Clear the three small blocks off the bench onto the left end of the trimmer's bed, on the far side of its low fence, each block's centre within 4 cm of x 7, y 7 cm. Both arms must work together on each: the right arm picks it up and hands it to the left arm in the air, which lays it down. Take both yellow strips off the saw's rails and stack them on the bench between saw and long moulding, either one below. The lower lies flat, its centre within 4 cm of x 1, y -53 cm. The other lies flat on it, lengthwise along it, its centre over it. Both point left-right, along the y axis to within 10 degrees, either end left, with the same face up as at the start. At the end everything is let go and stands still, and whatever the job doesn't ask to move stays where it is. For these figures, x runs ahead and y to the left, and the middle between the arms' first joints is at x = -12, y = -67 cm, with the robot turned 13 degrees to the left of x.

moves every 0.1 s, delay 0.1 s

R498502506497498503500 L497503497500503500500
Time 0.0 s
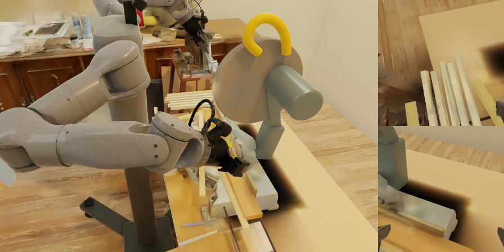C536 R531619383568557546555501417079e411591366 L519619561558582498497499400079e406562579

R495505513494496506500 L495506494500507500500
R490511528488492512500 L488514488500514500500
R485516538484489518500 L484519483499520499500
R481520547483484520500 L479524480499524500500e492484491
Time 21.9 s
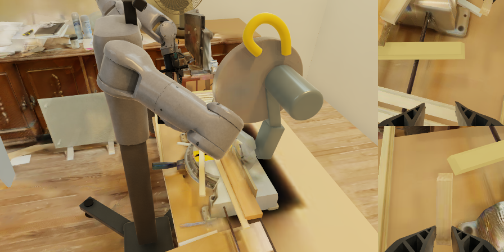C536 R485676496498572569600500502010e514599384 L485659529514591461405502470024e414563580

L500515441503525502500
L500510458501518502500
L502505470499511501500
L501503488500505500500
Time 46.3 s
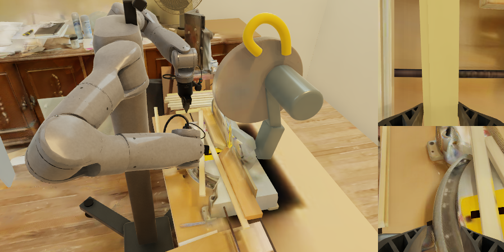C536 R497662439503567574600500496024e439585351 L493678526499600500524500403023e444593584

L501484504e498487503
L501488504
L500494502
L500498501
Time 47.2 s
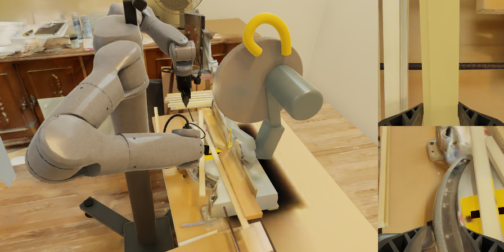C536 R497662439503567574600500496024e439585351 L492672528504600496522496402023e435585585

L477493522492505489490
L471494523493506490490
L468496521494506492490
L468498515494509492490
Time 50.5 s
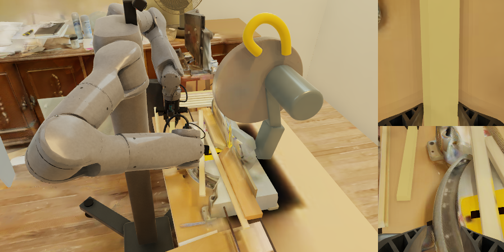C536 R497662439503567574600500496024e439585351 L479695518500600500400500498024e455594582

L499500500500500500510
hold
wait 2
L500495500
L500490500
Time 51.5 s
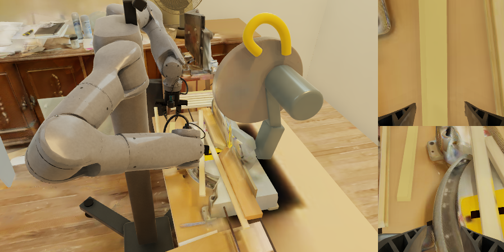C536 R497662439503567574600500496024e439585351 L478682518494599489400494496034e447586585

L513469518494480500500
L511482523498473498500
L504490525500471498500
L501493528502469499500
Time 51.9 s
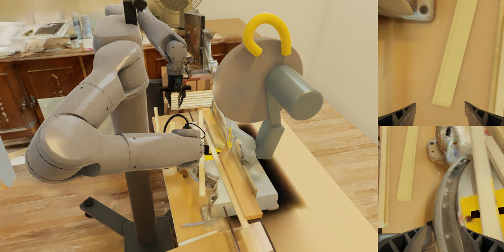C536 R497662439503567574600500496024e439585351 L482672526500598482408493462034e431580586

L498494529502469500500
L499495531501469500500
L499496532501469501500
L500496534503469501500
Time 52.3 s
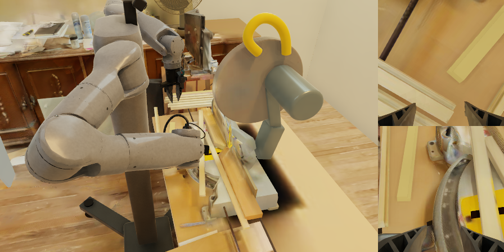C536 R497662439503567574600500496024e439585351 L481670537507599485434493425034e417576584

L499497536503469502500
L497499537503470504500
L501501540504469504500
L504501540504470504500
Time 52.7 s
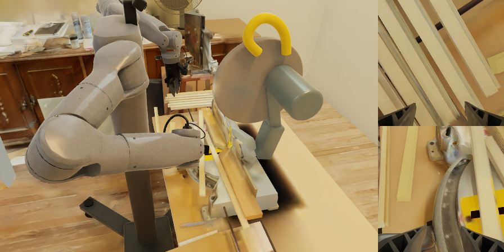C536 R497662439503567574600500496024e439585351 L481670551507599492476494403034e412572583

L507502539504472505500
L508503539504473505500
L510502528503481503500
L508501519503488502500
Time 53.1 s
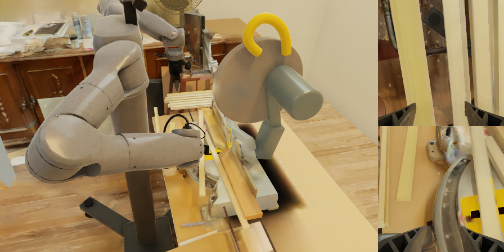C536 R497662439503567574600500496024e439585351 L482671566501600499513499401034e413573583

L505500509501495501500
L503499503
L502499501
L502499500
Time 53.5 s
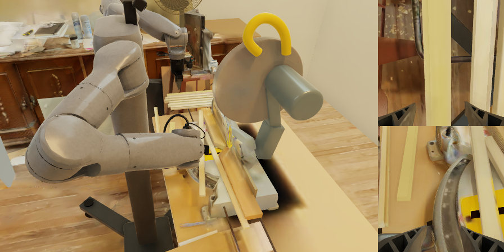C536 R497662439503567574600500496024e439585351 L483671568500600499518499402034e415574583

L502499500
L502499500
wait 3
L500503501
L500506501
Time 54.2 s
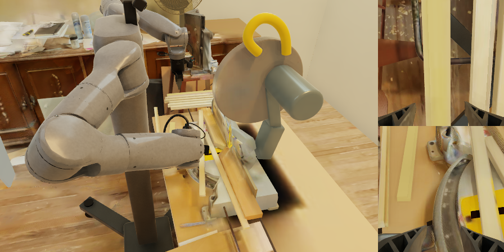C536 R497662439503567574600500496024e439585351 L484671568500600500517500402034e415574584

L499512501
L498516500
L497517500
L497516500
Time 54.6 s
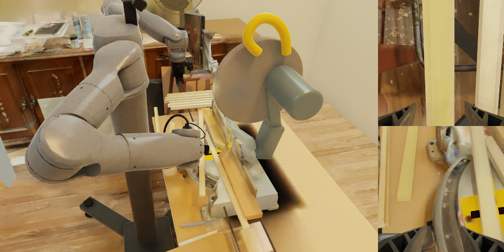C536 R497662439503567574600500496024e439585351 L484677569501600500518500402034e417575584

L498513500
L498511499
L498507499
L498505499
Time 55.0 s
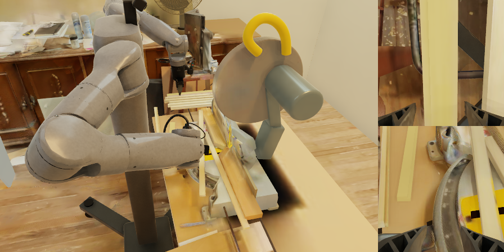C536 R497662439503567574600500496024e439585351 L484680569500600500518500402034e419576585

L499503500500499500465
L498502500500499500465
L497501500500500501478
L497501500500500501478
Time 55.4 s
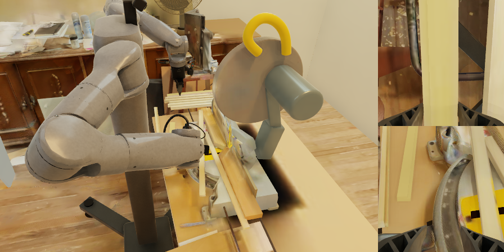C536 R497662439503567574600500496024e439585351 L484681569501600500518500402023e419576585

L498501500500500501478
L498498500
L498494500
L500486501
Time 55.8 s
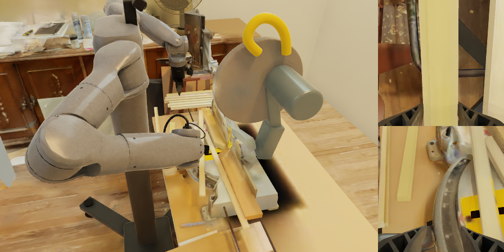C536 R497662439503567574600500496024e439585351 L483680568499600499518500402023e418576585

L502480503
L503482504
L503486504
L502492503
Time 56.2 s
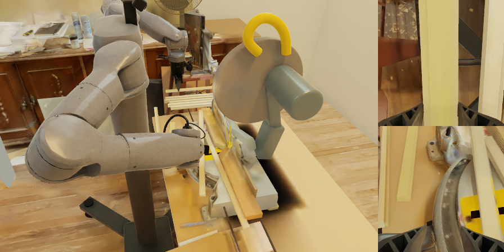C536 R497662439503567574600500496024e439585351 L483674569499600499518500402023e416574584

L502496502
L502498500
L502498500
L502498500
L502498500
hold
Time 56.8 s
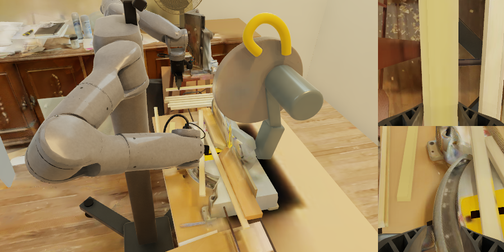C536 R497662439503567574600500496024e439585351 L483673570500600500518500402023e415574583

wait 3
L495498496499503499490
L490497491497506498490
L480495480493513498490
L473492471491518498490
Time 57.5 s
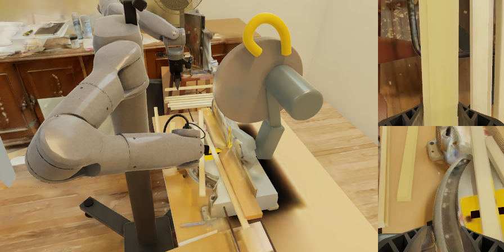C536 R497662439503567574600500496024e439585351 L480672565503600494506494400023e411571582

L472492461489522498490
L474493454489525498490
L480495447489528498490
L486497441489530498490
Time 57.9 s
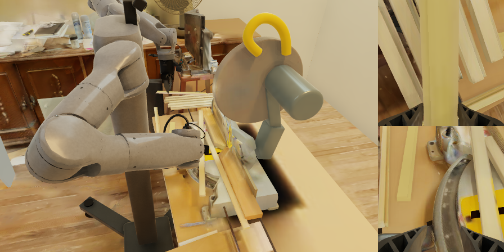C536 R497662439503567574600500496024e439585351 L470669547501598478469479407023e407568580

L496501440491531497490e530507513
L502504439493532497490e542519517
L506509443495534497490
L511512447497534495490
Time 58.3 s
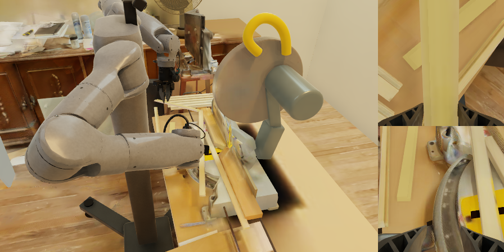C536 R497662439503567574600500496024e439585351 L471670524493595471430475433023e420574584

L514514459501532494490
L514515468504531493490
L512517484509529492490
L512518497513529491490
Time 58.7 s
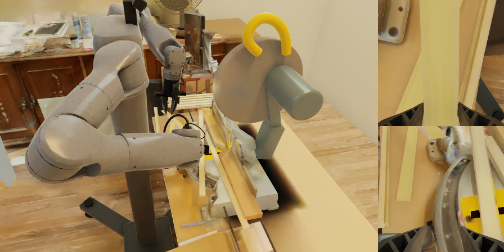C536 R497662439503567574600500496024e439585351 L476677511492598480406486469023e443585585

L508521507514526491490
L505523511514522492490
L499527509509513497490
L498529507505506499490
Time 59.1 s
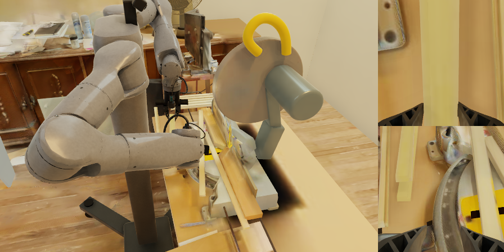C536 R497662439503567574600500496024e439585351 L480686514500600498400500497023e464582581

L498524503
L495518500
L498510500e512498494
L499506500e513493494
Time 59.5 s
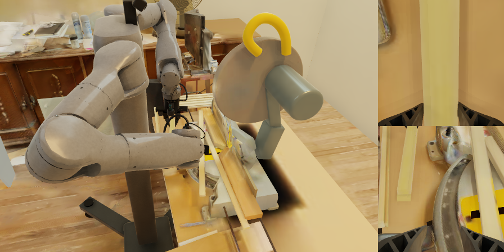C536 R497662439503567574600500496024e439585351 L479693515500600500400500497023e469584578

L500503502
hold
hold
hold
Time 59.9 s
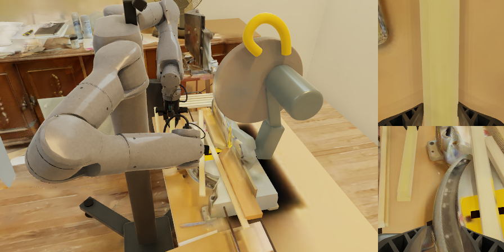C536 R497662439503567574600500496024e439585351 L479694515501600500400501498023e471583577

L499500500500501501514
L500500500500500500513
L500500500500500500510
hold
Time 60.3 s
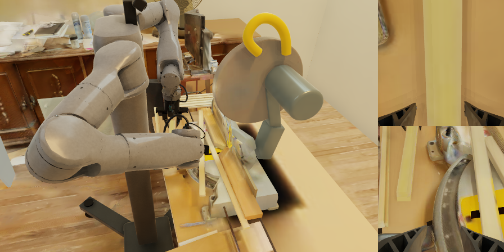C536 R497662439503567574600500496024e439585351 L479694515500600500400500498034e471583577

hold
hold
L501495500
L501491500
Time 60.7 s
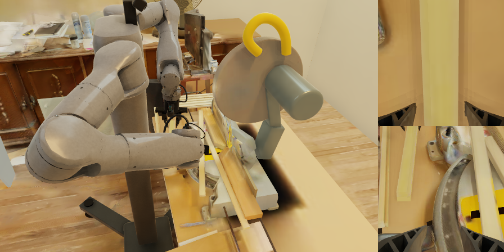C536 R497662439503567574600500496024e439585351 L479693515500600500400500499034e471581577

L502478500497500501500
L503468500494500502500e489462506
L509462502491499502500e481454508
L510459504490499503500
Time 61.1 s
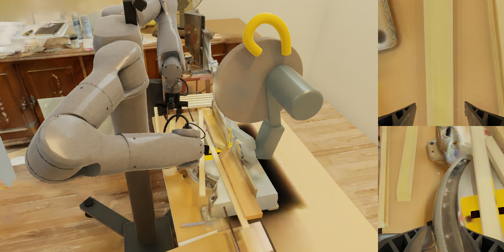C536 R497662439503567574600500496024e439585351 L479682514495599491400495499034e466572579

L511469504493499501500
L509480503495499500500
L503491501
L503497501
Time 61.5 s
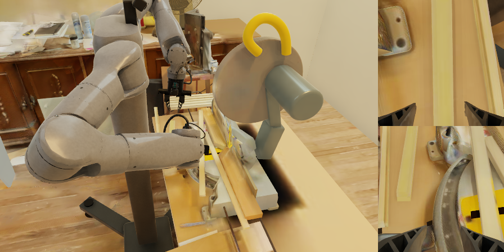C536 R497662439503567574600500496024e439585351 L482673515493598482400493498034e459563582

hold
hold
hold
hold
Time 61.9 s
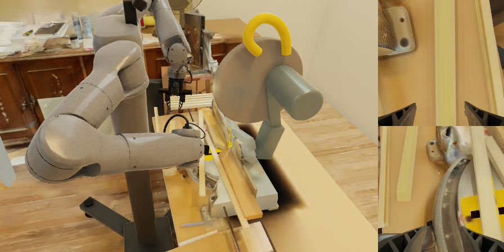C536 R497662439503567574600500496024e439585351 L482673515493598483400493498034e458563582

hold
hold
hold
hold
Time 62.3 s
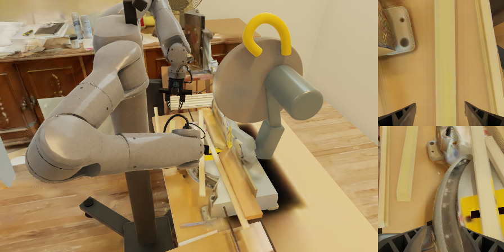C536 R497662439503567574600500496024e439585351 L482673515493598483400493498034e458563582

hold
hold
hold
hold
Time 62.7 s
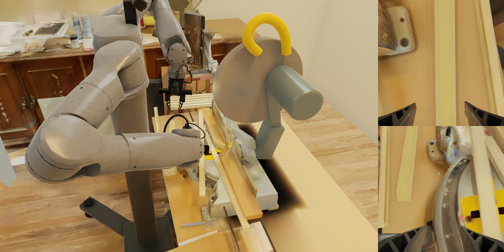C536 R497662439503567574600500496024e439585351 L482673515493598483400493498034e458563582

done
